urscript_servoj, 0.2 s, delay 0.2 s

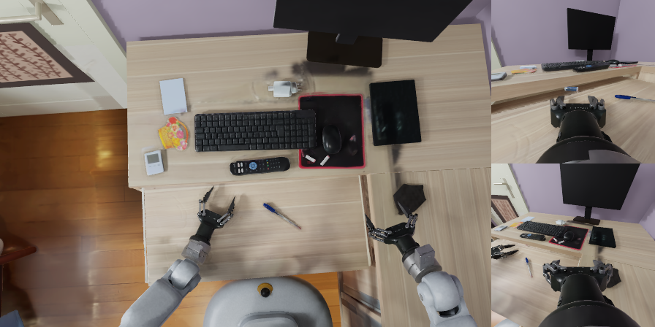R joints -109 41 53 125 47 -35 -5, 411 -340 182, 77 21 -61, 26 -96 0, 102. L joints 58 -43 32 -85 -43 -22 -15, 508 125 20, 85 -46 -25, -48 -88 0, 76. Camera 368 62 1509, 15 -1 -99, -8 -100 0
servoj([-1.9013, 0.7158, 0.9222, 2.1868, 0.8183, -0.6064, -0.0914]) # right
rq_move(0) # right
servoj([1.0142, -0.7481, 0.5508, -1.4904, -0.7434, -0.3916, -0.2589]) # left
rq_move(64) # left

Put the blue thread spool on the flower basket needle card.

servoj([1.0119, -0.7602, 0.5444, -1.4459, -0.7505, -0.4251, -0.2410]) # left
rq_move(62) # left
